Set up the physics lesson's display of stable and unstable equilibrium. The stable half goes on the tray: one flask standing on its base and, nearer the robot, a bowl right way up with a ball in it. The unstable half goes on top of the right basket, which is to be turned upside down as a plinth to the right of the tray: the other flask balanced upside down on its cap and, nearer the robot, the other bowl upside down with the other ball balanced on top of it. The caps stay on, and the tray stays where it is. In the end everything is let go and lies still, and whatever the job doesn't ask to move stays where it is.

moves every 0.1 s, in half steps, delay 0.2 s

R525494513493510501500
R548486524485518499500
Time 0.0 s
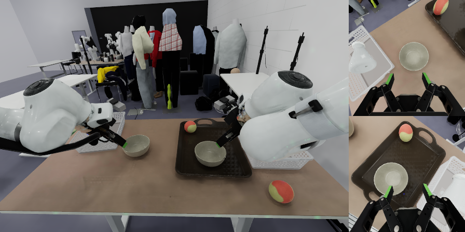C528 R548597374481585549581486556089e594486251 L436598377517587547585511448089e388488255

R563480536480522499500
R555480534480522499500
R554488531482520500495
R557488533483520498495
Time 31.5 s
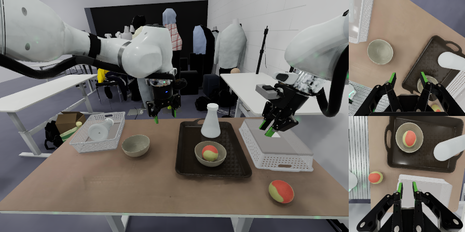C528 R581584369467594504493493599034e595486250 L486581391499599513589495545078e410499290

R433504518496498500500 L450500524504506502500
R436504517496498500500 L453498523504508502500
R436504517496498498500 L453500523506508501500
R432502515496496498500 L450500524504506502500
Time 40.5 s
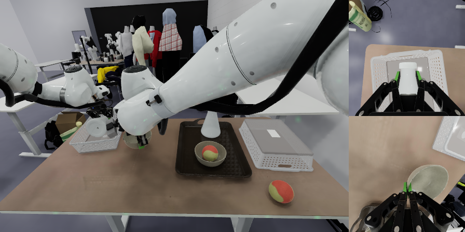C528 R460601377485597518458478588006e560506293 L394606441498593536600500505053e389506307

R553458493479510512494 L521436488
R556460490479510512494 L528444485
R561470490478512513494 L537462480
R564476492477512515494 L539472479
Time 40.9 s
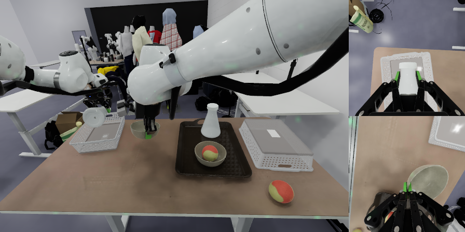C528 R470590376478597505467488594006e568500289 L396591440498593536600500505053e390502302

R565484490475512514494 L544484475
R567486491475514514494 L545488473500502500490
R565488490475514514494 L546494471
R566488488476514517494 L545498473
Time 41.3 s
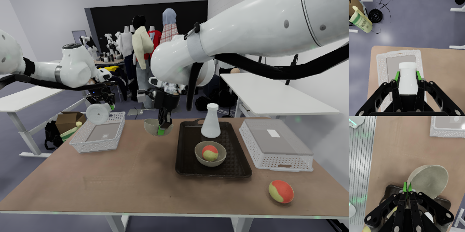C528 R484585375468594491477502597006e576496286 L405586436498593535600500504053e392499298

R567486491476514517494 L547500474
R569486492477514515494 L547502474
R566488493475512514494 L547500474
R565488495474514516494 L547500474
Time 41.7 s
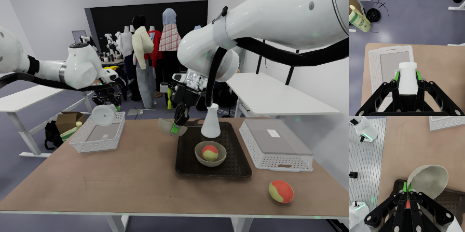C528 R498582373456587478487518597006e581494283 L415586431499594535600500504053e394498294

R567486496474514516494 L547500474
R569486496474514516494 L545502473
R567484496474514516494 L545502473
R566486497474516516494 L547500474500502500490
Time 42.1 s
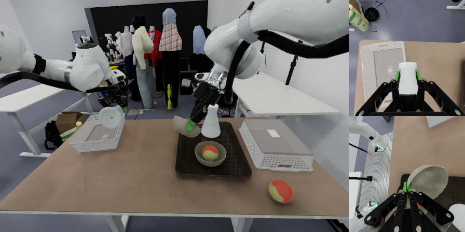C528 R510580372446578469493533594006e586493283 L423587427499594535600500504053e395497292

R568488498474516516494 L547500474
R565488499474516516494 L544502475
R566488502474516516494 L544504475
R566488502471516517494 L547504474
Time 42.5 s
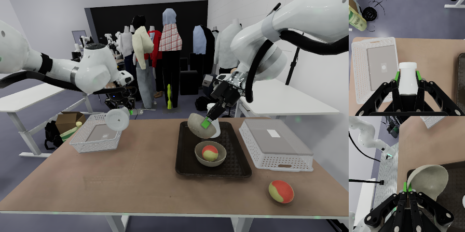C528 R526576371432562461499552585006e591493285 L434587421499594535600500503053e397496289

R566486502471516517494 L547504474
R568486503473516518494 L545506473
R567486505474516516494 L542510474
R567486505471516517494 L544512475
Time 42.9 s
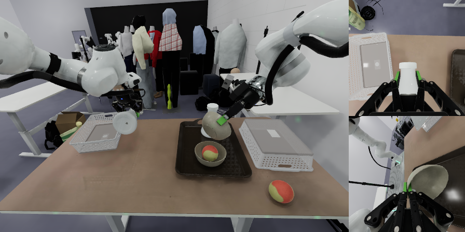C528 R541573371420545459501569573006e596495289 L444589417499594535600500503053e399495288

R566486506471516517494 L544514475
R568486507471518517494 L545514478
R568484507471518517494 L542520479502502501490
R566484506470518519494 L541522480
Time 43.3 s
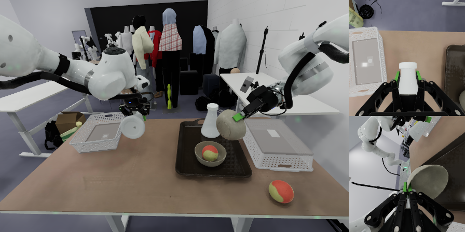C528 R555570371411526462500582557006e602498293 L453591411499594535600500503053e401495288

R566488506470518519494 L542524479
R567488509471518517494 L542522479
R567486509471518517494 L541524480
R567484509470518519494 L538526481
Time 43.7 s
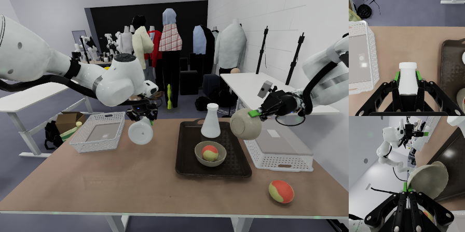C528 R569567372404507471495592538006e608501296 L462596407499593536600501502053e404496288

R567488509470518519494 L538530481
R569488510470518519494 L538530481
R538492508483510512494e527508500 L523518489
R532502507486508511494e524510501 L518516491
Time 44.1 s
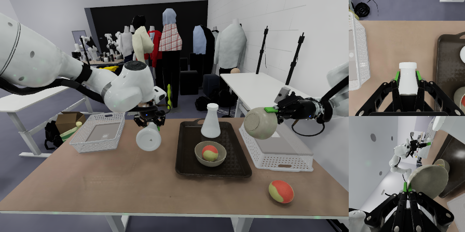C528 R582564374402491483487597522006e614503298 L469601403499593536600501502053e406497290

R531510509482508509494 L517516493
R545514509481512511495 L523522489
R528506503490508506494 L517514493
R512508504494504504494 L508506497
